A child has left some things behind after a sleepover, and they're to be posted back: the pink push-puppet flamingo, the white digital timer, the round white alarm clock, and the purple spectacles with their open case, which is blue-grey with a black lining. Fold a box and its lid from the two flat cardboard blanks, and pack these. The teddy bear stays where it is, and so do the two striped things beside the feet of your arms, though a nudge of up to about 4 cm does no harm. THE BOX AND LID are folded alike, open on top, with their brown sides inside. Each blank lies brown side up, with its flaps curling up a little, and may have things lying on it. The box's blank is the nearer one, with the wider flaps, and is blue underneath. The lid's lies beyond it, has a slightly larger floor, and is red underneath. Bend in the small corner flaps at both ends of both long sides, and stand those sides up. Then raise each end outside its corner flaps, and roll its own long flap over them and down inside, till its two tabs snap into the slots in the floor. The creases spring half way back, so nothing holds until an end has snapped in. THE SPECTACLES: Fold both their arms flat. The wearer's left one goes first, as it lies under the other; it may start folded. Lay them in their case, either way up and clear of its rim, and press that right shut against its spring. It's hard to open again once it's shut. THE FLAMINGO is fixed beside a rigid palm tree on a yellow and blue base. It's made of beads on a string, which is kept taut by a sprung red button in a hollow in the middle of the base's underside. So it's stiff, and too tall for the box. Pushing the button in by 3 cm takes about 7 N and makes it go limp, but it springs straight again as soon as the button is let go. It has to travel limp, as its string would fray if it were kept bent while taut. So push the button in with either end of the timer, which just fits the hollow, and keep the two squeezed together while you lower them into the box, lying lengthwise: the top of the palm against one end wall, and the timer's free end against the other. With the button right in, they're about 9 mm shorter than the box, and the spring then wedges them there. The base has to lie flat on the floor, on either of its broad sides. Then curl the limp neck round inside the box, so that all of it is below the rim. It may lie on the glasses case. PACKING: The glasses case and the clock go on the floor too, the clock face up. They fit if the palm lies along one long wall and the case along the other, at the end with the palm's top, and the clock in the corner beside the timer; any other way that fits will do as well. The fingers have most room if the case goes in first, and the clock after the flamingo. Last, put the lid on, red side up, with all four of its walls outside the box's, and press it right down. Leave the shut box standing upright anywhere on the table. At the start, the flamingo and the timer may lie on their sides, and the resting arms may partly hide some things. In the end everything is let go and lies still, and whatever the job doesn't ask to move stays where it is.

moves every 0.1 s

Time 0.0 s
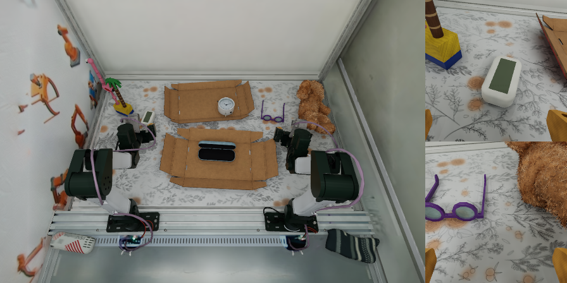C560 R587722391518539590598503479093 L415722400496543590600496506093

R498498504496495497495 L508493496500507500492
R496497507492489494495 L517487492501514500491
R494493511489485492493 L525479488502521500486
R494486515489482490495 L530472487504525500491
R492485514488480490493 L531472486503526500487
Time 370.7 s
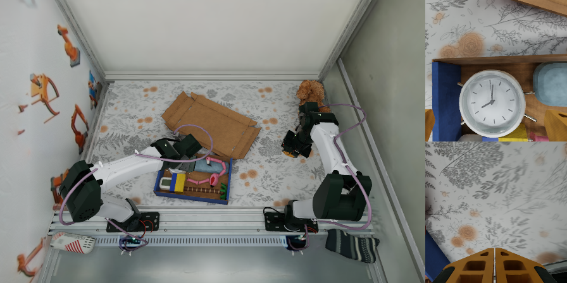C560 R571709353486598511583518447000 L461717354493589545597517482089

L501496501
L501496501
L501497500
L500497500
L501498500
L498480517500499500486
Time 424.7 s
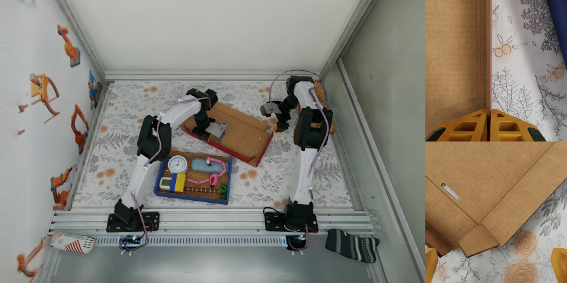C560 R564730407454588491480500598091 L493733385520596479448492415002

R498519486490498499500 L494500506502498502499
R498519486490498499500 L494500506502498502499
R498518486490498499500 L494500506502498502499
R498518486490498499500 L494500506502498502499
R498518486490498499500 L494500506502498502499
R498519486490498499500 L494500506502498502499
R498518486490498499500 L494500506502498502499
R498518487491498499500 L494500506502498502499
R500516487491498499500 L494500506502498502499
R502514488492499499500 L494500506502498502499
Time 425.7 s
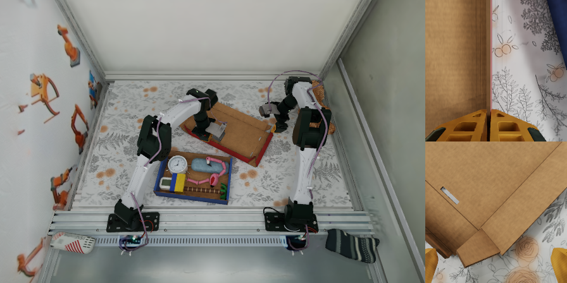C560 R563731407454588489479502598091 L493733385520596479448492415002

R503513488492499499500 L494500506502498502499
R503512488492499499500 L494500506502498502499
R503512488492499499500 L495500505502498502499
R511500488494504501500 L495500506501498502499
R519487488495509503500 L495500506501498502499
R522481488495511504500 L495500505501498502499
R527482486497514506500 L495500505500498502499
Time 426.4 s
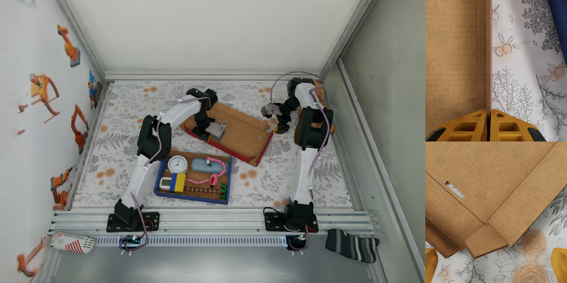C560 R566732405452587489484503599091 L493733386520596479448492415002

R527484484499517508500 L496500505500498503499
R526487482501518509500 L496500504500498503499
R526488489504518509500 L496500503
R518488497505513506500 L496500502
R509494502504509505500 L496500502
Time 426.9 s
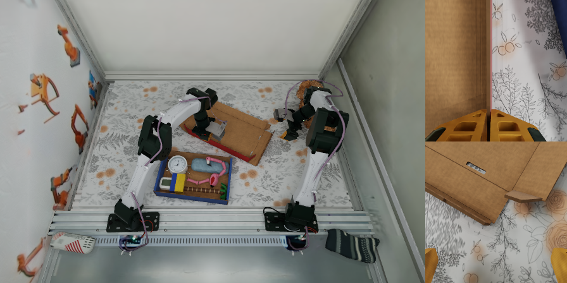C560 R576733399443582498502504600091 L493733386520596479448492415002

R502499503503506505500 L496500502
R500502501502505505500 L496500502
R500499500501504504500 L496500502
R501500500501504504500 L496500502
R502500499500504504500 L496500502
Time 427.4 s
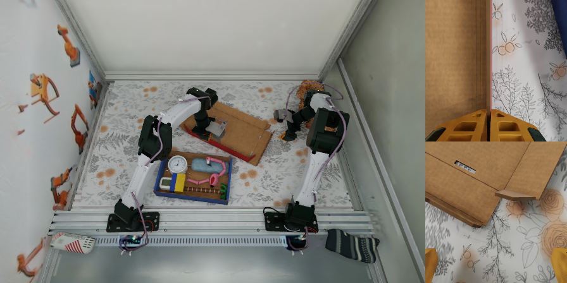C560 R575735401440580502504500600091 L493733386520596479448492415002

R502503497499504504500 L496500502
R503504497498504504500 L496500502
R503506496498505504500 L496500502
R504508496498505504500 L496500502
R504507495497504503500 L496500502
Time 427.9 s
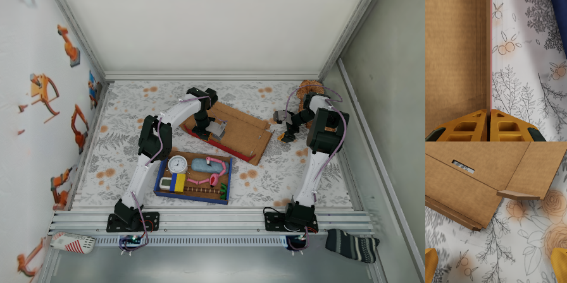C560 R574737401438578504505499600091 L493733386519596479449491414002

R504503497497504502500 L496500502
R504501496497504502500 L497500501
R504501496497503502500 L497501501
R504501495496503502500 L497501501
R504501495496503502500 L498501501
R504501495496503502500 L498501501
R504501495496503502500 L498500501
R504501495496503502500 L498501501
R504501495496503502500 L497501501
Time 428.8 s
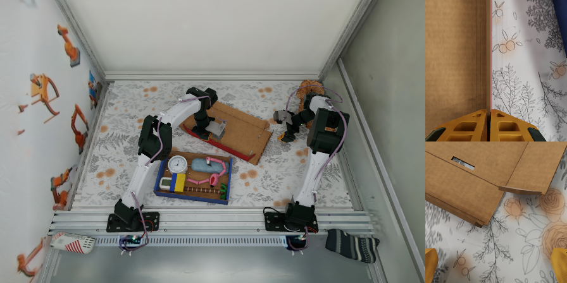C560 R575737401438578505506498600091 L492733387519596479450491414002

R503501494496503502500 L498501501
R502501495496502502500 L498501501
R499501495497501502500 L498501501
R498502495497500502500 L498501501
R498502494497500501500 L498501501
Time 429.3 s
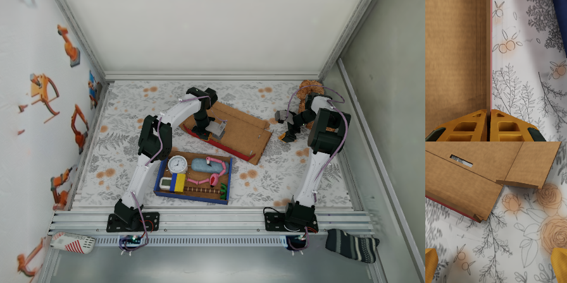C560 R576737401437577506508499600091 L492733387519596479450491414002

R499502494497500501500 L498501501
R499502494497500501500 L498501501
R498502494497500501500 L498501501
R498502494497500501500 L498501501
R499502494497500501500 L498501501
R499502494497500501500 L498501501
R499502494497500501500 L498501501
R499502494497500501500 L498500501
R499502494497500501500
R498502494497500501500
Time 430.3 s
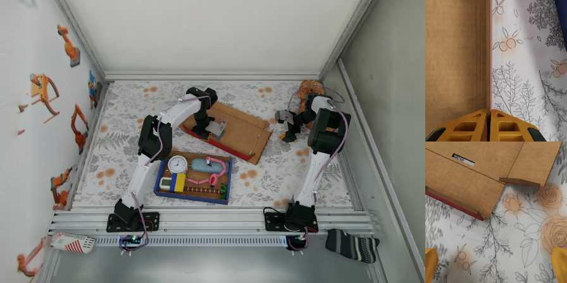C560 R576737401437577506508499600091 L492733387518596479450491414002

R498502495497500501500
R498502496
R499502497
R499502497
R499502498
R487502506498499500500
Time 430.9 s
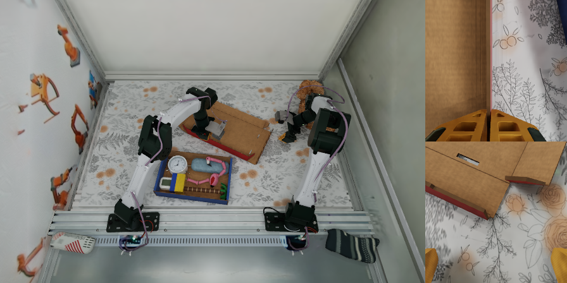C560 R576737400437577505509500600091 L492733387518596480450491414002

R476502514498498499500
R473500518499497499500
R474497516501497498500 L502500498
R480496511501499497500 L504499497499501498499
R487498509501500497500 L505499497
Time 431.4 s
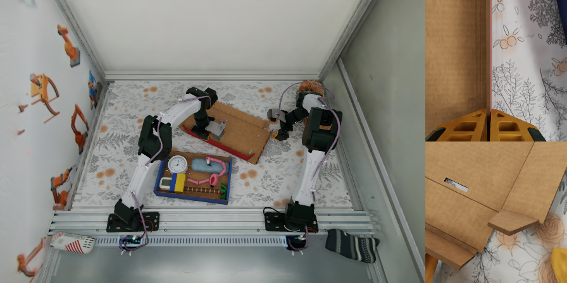C560 R568739404437577501506503600091 L492733387518596480450491414002

R488498511502500496500 L506499496499501497499
R490493512504500496500 L506499496499501497499
R489488513504499496500 L506499496499501497499
R492488513505499497500 L506499496499501497499
R490484514506498498500 L507499496499501497499
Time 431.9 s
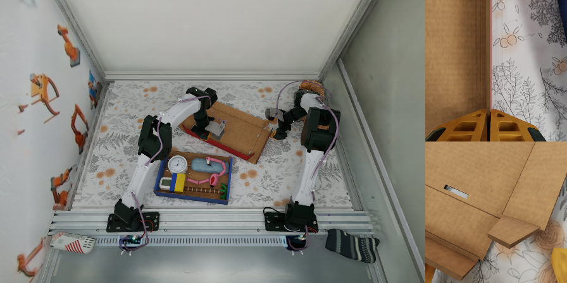C560 R566738404438578500508505600091 L491733387517596480451491414002

R489484513505498498500 L507499495499502497499
R488482513505498498500 L507499495499502497499
R488484513506499498500 L507499496499502497499
R488485513506499498500 L507499495499502497499
R487485513506498499500 L507499495499502497499
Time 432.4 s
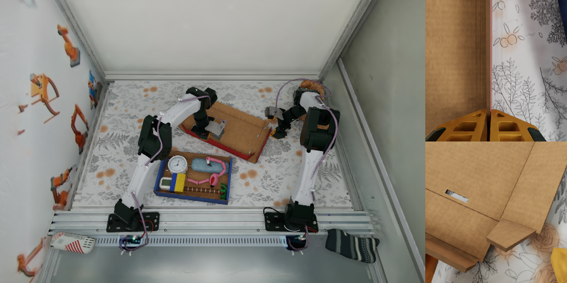C560 R566737404438579500508506599091 L491733387517596480451491413002

R485483514507498499500 L507499495499502497499
R483482515507498499500 L507499495499502497499
R485484515507498499500 L507499495499502497499
R485484514507498499500 L507499495499502497499
R487485513507498499500 L508499495499502497499
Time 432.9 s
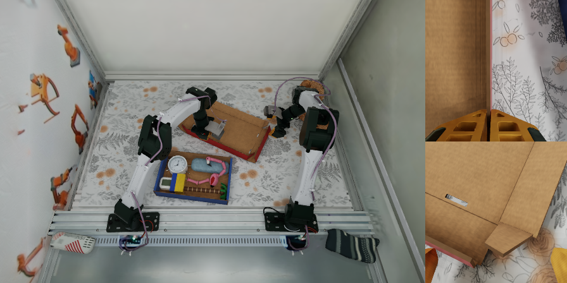C560 R565736405439579500508506599091 L491733387517596480451491413002

R488486512507498500500 L507499496499502497499
R488486512507498500500 L507499496499502497499
R487486512507498500500 L507499496499502497499
R487486512507498500500 L507499496499502497499
R487486512507498500500 L507499496499502497499
R487486512507498500500 L506499497499502497499
R488486512507498500500 L505499497499501497499
R489486512507498500500 L505499497499501497499
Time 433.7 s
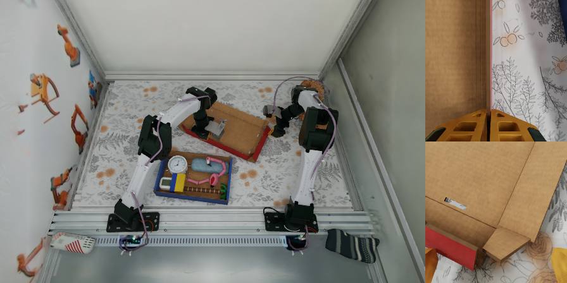C560 R563735406439579500508506600091 L491733387517596480451491413002

R491488511506498500500 L505499497499501497499
R494489509506499500500 L505500497499501497499
R495490509505499500500 L505499497499501497499
R496491508505499500500 L505499497499501497499
R496491508505499500500 L505499497499501497499
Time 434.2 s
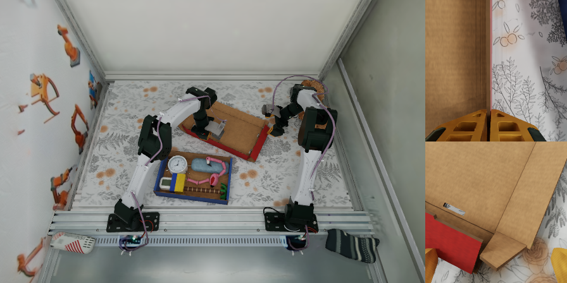C560 R562734406439579500507505600091 L491733387517596480451491413002

R496491508505499500500 L505500497499502497499
R496492508505499500500 L505500497499502497499
R497492508505499500500 L505499498
R497492508505499500500 L505499498
R497492508505499500500 L505499498
R497492508505499500500 L505499498
R497492508505499500500 L505499498
R497493507505499500500 L505499498
R498494506505500500500 L505499498
R499495506504500500500 L505499497
R499495505504500500500 L505499497
R499495505504500500500 L505500498
R499495505504500500500 L505500498
R494493506504499500500 L505499497499501497499
R488491507504498500500 L506499497499502497499
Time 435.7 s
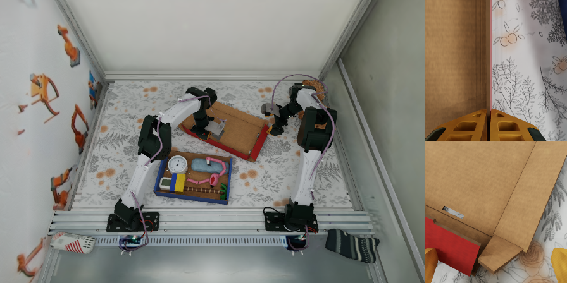C560 R561733407439579501506504600091 L491733387517596480451491413002

R493486505504496498500 L504500498500501498499
R498482502503493495500 L503500499
R507480497502492493500 L501500500
R517482489498491491500 L499501500500501500499
R528497481496490490500 L500500502501502499499
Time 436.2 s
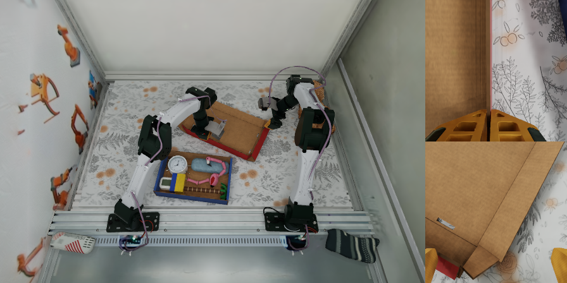C560 R558725411441581503498495600091 L491733387517596480451491413002

R534509476494488489500 L501500503502504499499
R536520472493486489500 L501500505503505498499
R540523474494486489500 L502500506504507498499
R535522478493489491500 L502500506504507498499
R526525482493491493500 L502500506504506498499
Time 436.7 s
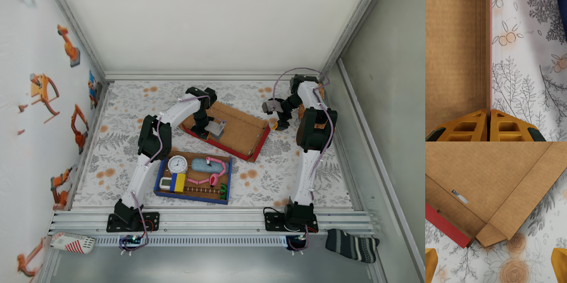C560 R564725407448585497483494598091 L491733387517596480449491414002

R518529485491493494500 L502500506504504498499
R515528486491495495500 L502500506503504498499
R513528487491496495500 L502500506503504498499
R513526487491496495500 L502500506503504498499
R512526488492496495500 L502500506503504498499
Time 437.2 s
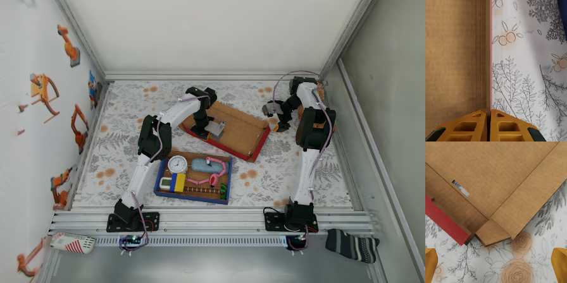C560 R565729407449586494479495598091 L491733387517596480448491415002

R512524488492496495500 L502500506503504498499
R511524488492496495500 L502500505503503498499
R511524489492496495500 L502500504
R511526490492496495500 L502500503
R511525489492496495500 L502500503
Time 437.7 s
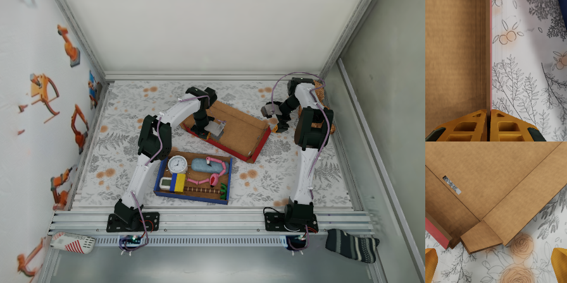C560 R564732408450586492477496597091 L491733388517597481446493416002

R512522488492497495500 L502500503
R512519487493497495500 L502500503
R513518488493497495500 L502500503
R513518488493498496500 L502500503
R513517488493498496500 L502500503
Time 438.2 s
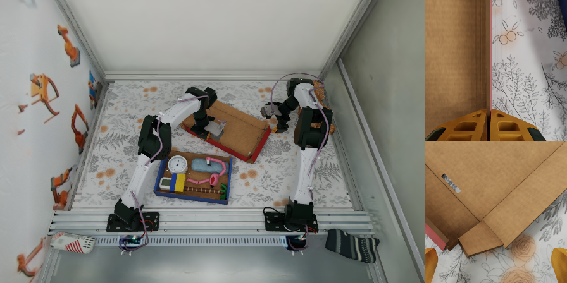C560 R564733408451587491475496597091 L491733388517597481446493416002

R512517488493498496500 L503500503
R512517488493498496500 L503500503
R512517488493498496500 L502500503
R512517488493498496500 L502500503
R513517488493498496500 L502500503
R511516488493499496500 L502500503
R508510490494499497500 L502500503
R507506491495500498500 L502500503
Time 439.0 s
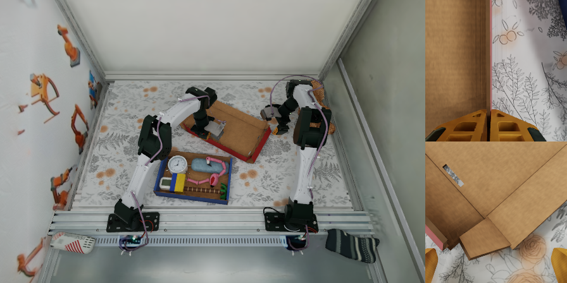C560 R565736407453588488474499596091 L491733388517597481446493416002

R507505491495500499500 L502500503
R506505491495500499500 L502500503
R505505491495500499500 L502500502
R505505492495500499500 L502500502
R506505492495500499500 L502500503
R506505492495500499500 L502500502
R506505491496500499500 L502500502
R505505491496500499500 L502500503
R505505491496500499500 L502500503
R505504491496500499500 L502500503
R505505492496500499500 L502500503
R505505492496500499500 L502500503
R503504490494500498500 L502500503
R501503489493500498500 L502500503
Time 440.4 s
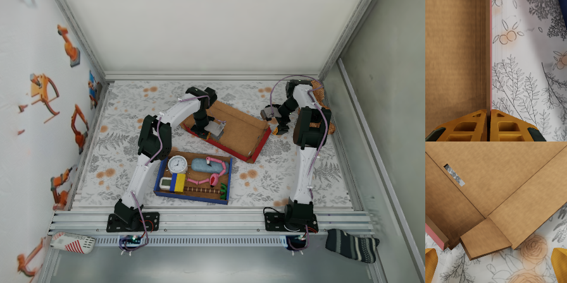C560 R565736407454588487473500596091 L491733388517597481446493416002

R499502487492500498500 L502500503
R497501487492500498500 L503500503
R496502485492500498500 L503500504
R496503484493501499500 L504500504502500498499
R498503483493502499500 L504500505502499498499
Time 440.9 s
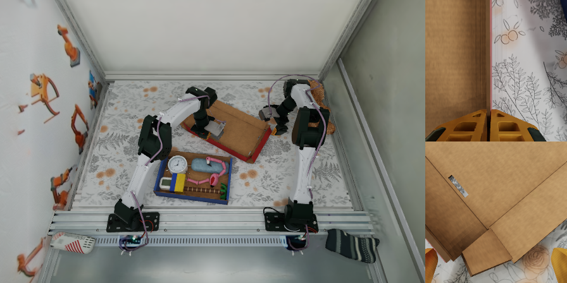C560 R563736405454587484472503596091 L491733388518597481445494417002

R499502481493502499500 L504500505502499498499
R497496482495502500500 L506499507503499497499
R495491483498501501500 L508498508504499496499
R494487483 L509498510505498496499
R493484482499501502500 L510497511505498495499
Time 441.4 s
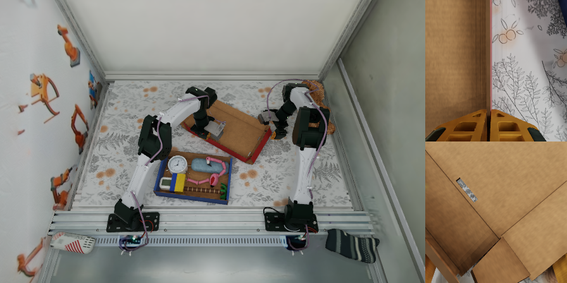C560 R563739401454587482473506596091 L491733388517597481443494418002

R492483482498500503500 L511497513506497495499
R491483482497500503500 L512497514506496494499
R489483481497500504500 L513496516507496494499
R488483480496500504500 L514496517507496493499
R487482478496500504500 L515495518508496493499
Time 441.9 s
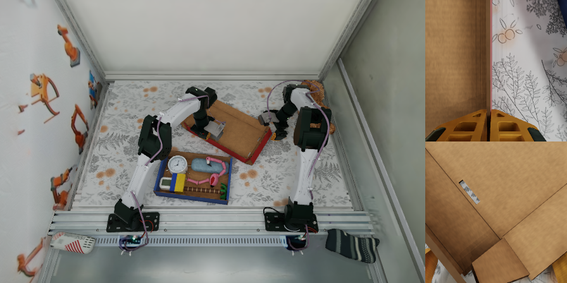C560 R563738400454587483474504596091 L491733388517597481442494419002

R487484480495500504500 L515496518507495493499
R488485481495500504500 L515496518507495493499
R488486482495499504500 L515495518507495493499
R488486482495499504500 L514496518507495493499
R488486482495499504500 L515496517507495493499
R488486482495499504500 L515496517507495493499
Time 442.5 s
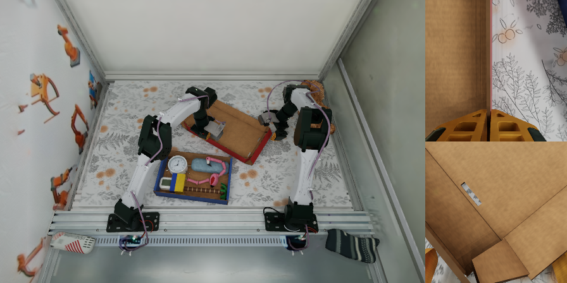C560 R562737399454587484474504596091 L491733388517597481442495419002

R488486482495499504500 L515495517507495493499
R488486482495499504500 L515496518507495493499
R489487484495499504500 L514496517507495493499
R492491487495500504500 L514496517507495493499
R495495491496500503500 L515496517507495493499
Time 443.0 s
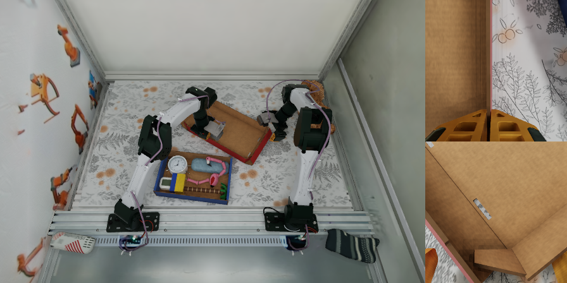C560 R560735396452586481473506596091 L491733388517597481442495419002

R498497494497500502500 L515496517507495493499
R499497495 L515495517507495493499
R499497495 L514496517507495493499
R499497495 L514496518507495493499
R499497496 L514495517507495493499
R499497496 L515495517507495493499
R499497496 L515496517507495493499
R500497496 L515496517507495493499
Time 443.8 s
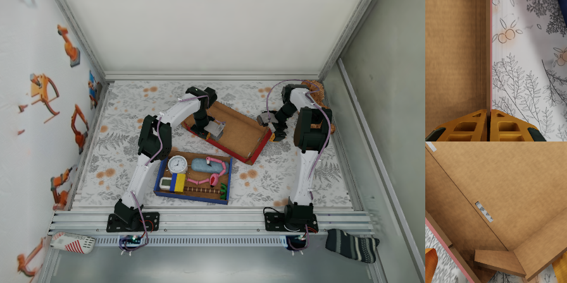C560 R559734396452585481473506596091 L491733388517597481442495419002

R500498496 L514496517507495493499
R500498497 L515496517507495493499
R500498497 L514496517507495493499
R500498497 L514496517507495493499
R500498497 L514495517507495493499
R500498497 L515496517507495493499
R498500495504500502500 L515495517508495493499
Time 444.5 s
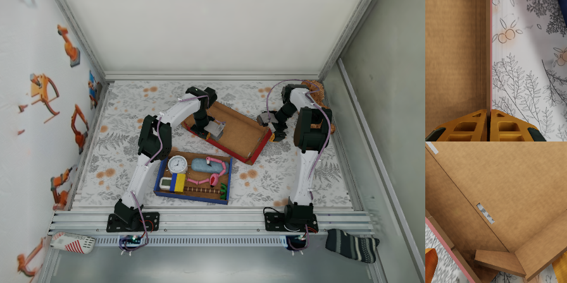C560 R559734395451585480473507596091 L491733388517597481442495419002

R496502493509499503500 L515495517509495492499
R496504493514498503500 L515495517510495491499
R495506498517498503500 L516494518511494491499
R494505503514502503500 L516494519510493491499
R493505506509507502500 L517494519509492491499
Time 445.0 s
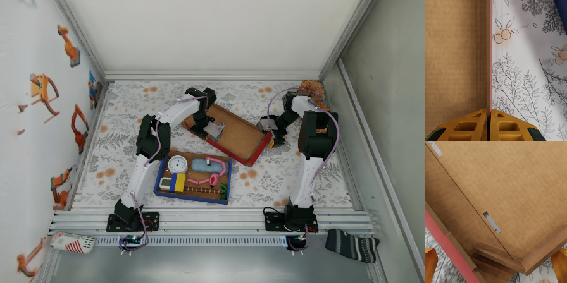C560 R557735390449586491473495596091 L491733388518597482440497420002

R491503507505511501500 L517494519509492492499
R490502507503514501500 L517494519509492492499
R489500507501515501500 L518494518508492491499
R488499507499515502500 L519494518508493491499
R486499507498516502500 L519494517508492491499
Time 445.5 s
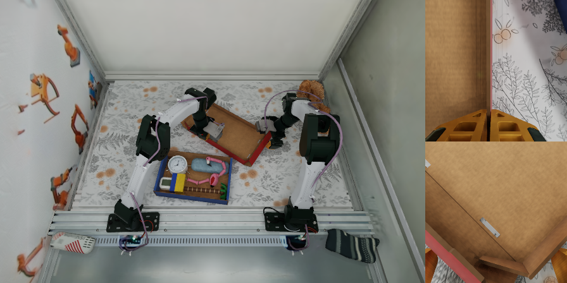C560 R556734390450587498488495599091 L491733388519597483439497420002

R484499507497517503500 L520494517508493491499
R482499508497518503500 L521494516507493491499
R480499509497519504500 L522493516507493490499
R479499510497518505500 L522493515507493490499
R479500511499516505500 L523493515507493490499
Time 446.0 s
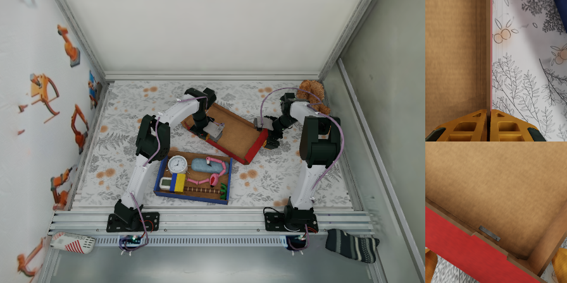C560 R555733389452588503508502600092 L491733388519597483439497421002

R480501512500514506500 L523493515507493490499
R480501513501513506500 L524493514507493490499
R480501514502512506500 L524493514506493490499
R482501513503508505500 L524493514506493490499
R485501513504505505500 L524493514506493490499
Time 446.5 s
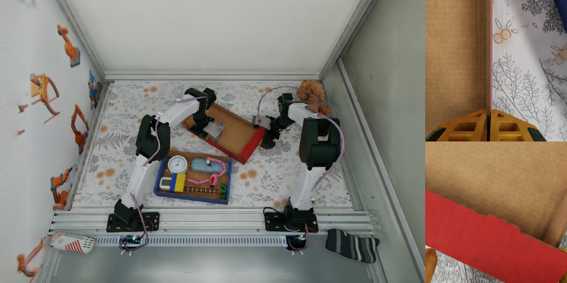C560 R553733389452588506523506597092 L491733388519597483439497421002

R486502513505502505500 L524493514506493490499
R487502512505501505500 L524493514506493490499
R487502512505500505500 L524493514506493490499
R487502512505500505500 L524493514507493490499
R488502512505500505500 L524493514506493490499
R487502512505500505500 L524493514506493490499
R489502515506503504500 L523493511506493490499
R490502518506506503500 L522494508506493490499
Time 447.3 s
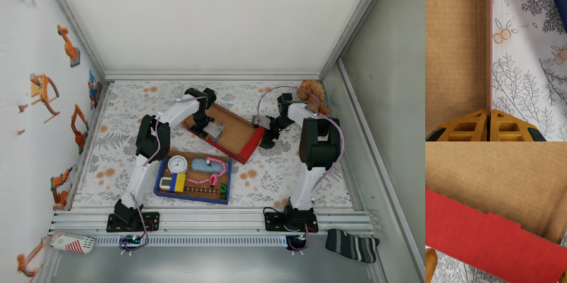C560 R552733390452587507525506597092 L491733388519597483439498421002

R492502521507509503500 L520495506505493490499
R494502524508510502500 L519495503505493490499
R498502527508514502500 L518496500503493491499
R501501532509518501500 L516497497502494492499
R503500534510519501500 L515497494500494493499
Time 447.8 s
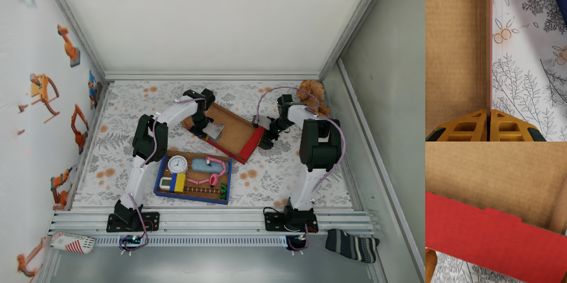C560 R553734389454588509534508593092 L491733387521597486439502420002

R504498537511519500500 L514498493499494494499
R504497540512518500500 L513498491498494494499
R505496539512521500500 L513498491498494495499
R505495538512524501500 L513498491498494495499
R506494536510528501500 L514498491497494495499
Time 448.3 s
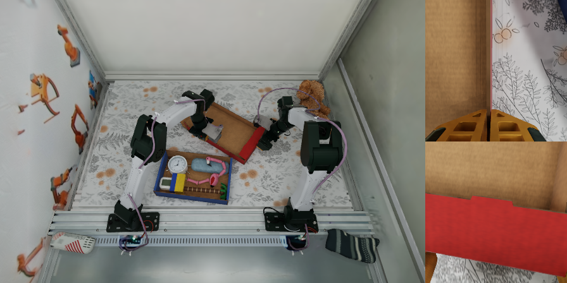C560 R555735388458590513550511586092 L491733387522597488440504420002

R506494534509530501500 L514498491497494495499
R503493535510524502500 L514498491497494495499
R501492537512517502500 L514498491497494495499
R500491539515511502500 L514498491497494495499
R499490540516508501500 L514498491497494495499
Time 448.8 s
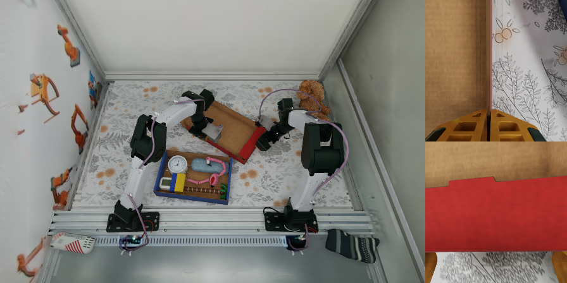C560 R557736386462591514565516574092 L491733387523597488440504420002

R499490541517507501500 L514498491497494495499
R499489541517506501500 L514498491497494495499
R499489541517506501500 L514498491497494495499
R499489541517506501500 L514498491497494495499
R501489543517505501489 L515498493497494495499
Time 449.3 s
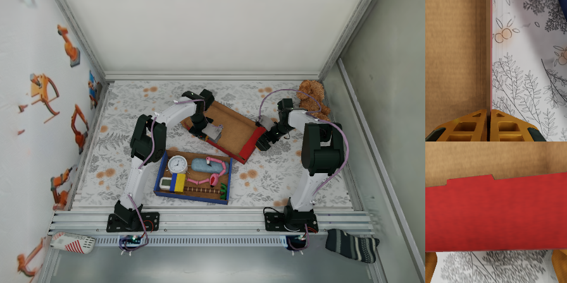C560 R557736386462591514566516573089 L491733387523597488440505420002

R503489545516504501489 L516497494498494494499
R499488538516503501484 L515497494498495495499
R496488531515503501489 L515497493498496495499
R496489530515503500494 L514497492498497495499
R495489525514503500488 L514497491497497495499
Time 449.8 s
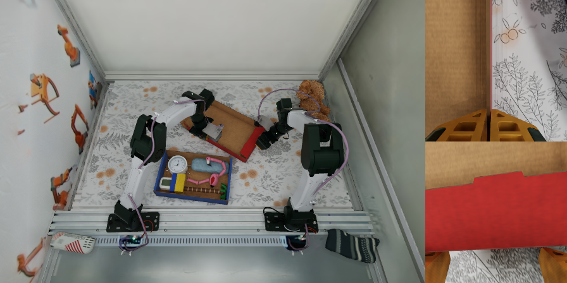C560 R555736385462591514565516574068 L491733388523597490442505419002

R494489523514503500489 L514497491497497495499
R494490522514503501494 L514497491497498495499
R497490526514503501500 L514497491497498495499
R500490531514498501500 L514497491498498495499
R502490534513494500500 L514497491497497495499
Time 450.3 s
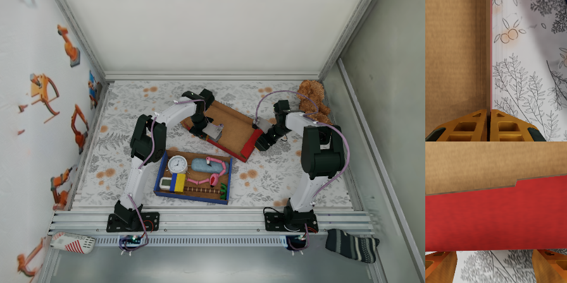C560 R553735382461591512563516576060 L491733388523597490442505419002

R502489535513489500500 L514497491497497495499
R502489536512486500500 L514497491497497495499
R504494535505489503500 L514497491497498495499
R506498532497494506500 L513497490497498495499
R505498530493497510500 L512497490497499495499
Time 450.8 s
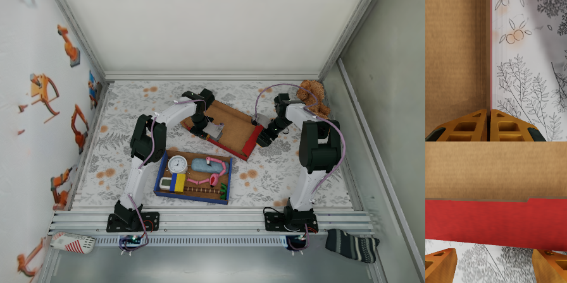C560 R553731386458591502552522582060 L492733389524597491445506417002

R504498526490499511500 L512498489497501496499
R503498524489499512500 L511497488497502496499
R503499523488500512500 L511497488497502496499
R503502521494500509500 L511498487497503496499
R503504519500501507500 L510498487497503496499
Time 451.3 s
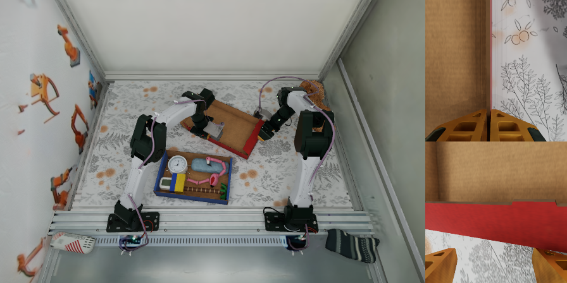C560 R553729387448584483548545576060 L492733389525597492447506415002

R504506518504501504500 L510498487497504496499
R504508519505501503500 L510498486497504496499
R505509521506501502500 L510498486497504496499
R505510522507501502500 L510498486497504496499
R505511523507502502500 L510498486497504496499
